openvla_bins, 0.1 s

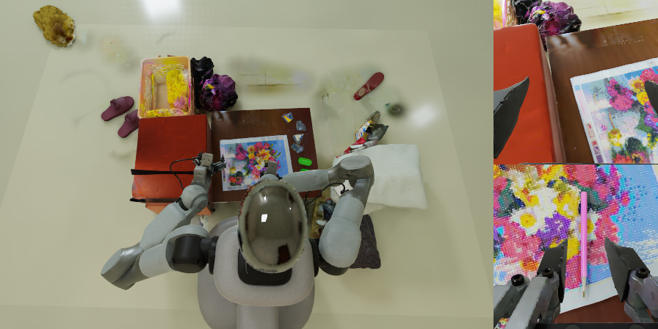R 123 43 1398, 10 -15 98, 98 20 -7, 32. L -156 -54 1214, 12 -60 79, 98 18 -2, 92. Camera 1401, 0 -31 -95

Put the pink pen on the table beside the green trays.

128 128 134 128 128 128 84 128 128 128 128 128 128 255
